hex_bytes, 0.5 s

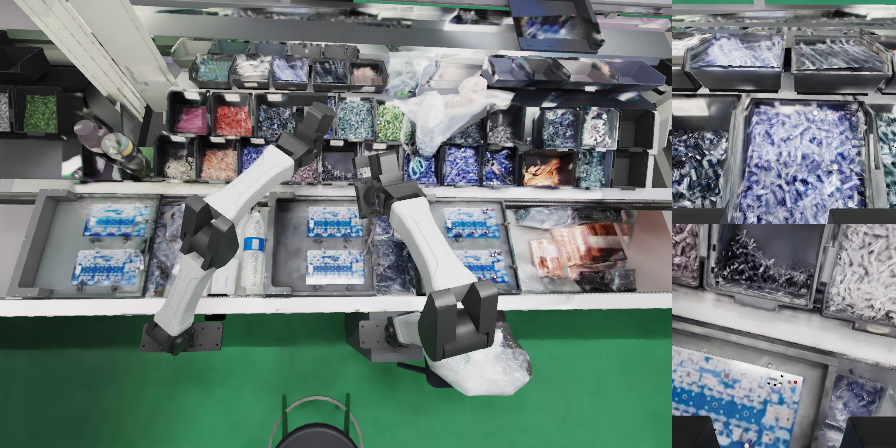R 126 758 280, -17 91 38, 97 9 24, 24. L -32 741 515, -4 53 85, 100 0 4, 15. Camera 956, 6 95 31, 100 -6 0

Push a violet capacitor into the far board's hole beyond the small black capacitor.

7F28226CC9699D7513AC47FD7FF8087F77FE805CD5
